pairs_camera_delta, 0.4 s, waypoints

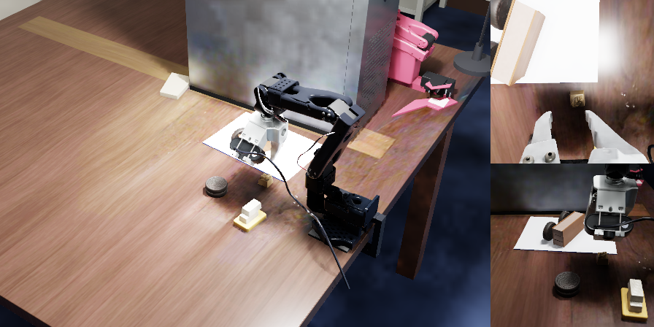R 38 -21 1268, 3 72 69, 77 42 -48, 34. Camera 833, 0 -79 -62

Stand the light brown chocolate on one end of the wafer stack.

position x=+3 y=+22 z=+0 rotation rx=-0.3 ry=-3.4 rz=-3.2 grip=+1
